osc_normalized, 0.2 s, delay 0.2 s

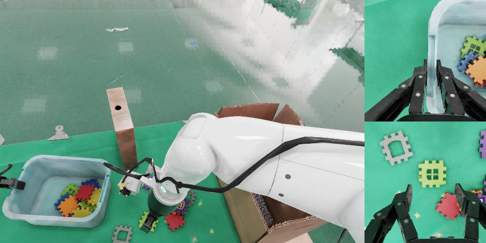R 416 -77 76, 8 16 -98, 79 -61 -3, 64. L 566 282 108, 28 -14 -95, -26 -96 7, 13. Camera 222 -55 745, 60 -22 -77, -23 -97 10

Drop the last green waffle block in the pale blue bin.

[0.013, 0.017, -0.123, -0.021, 0.003, -0.007, -0.29, 0.000, 0.000, 0.000, 0.000, 0.000, 0.000, 0.94]
